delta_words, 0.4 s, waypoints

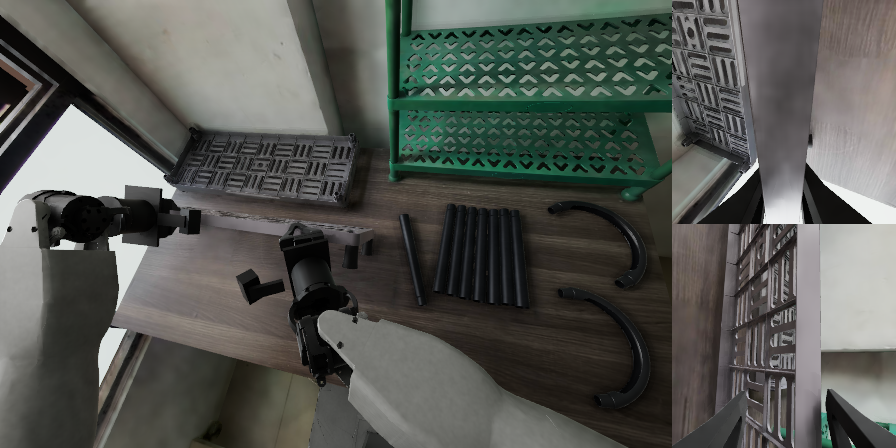R -154 429 175, -39 46 80, 10 -84 53, 51. L -425 426 248, -9 89 45, -19 43 -89, 21. Camera 623, -18 89 41, 98 20 0

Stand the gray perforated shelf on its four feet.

R right 4 down 1 away 10 tipnear 26 cw 1 tipleft 6 open 1 L right 0 tipaway 0 close 21
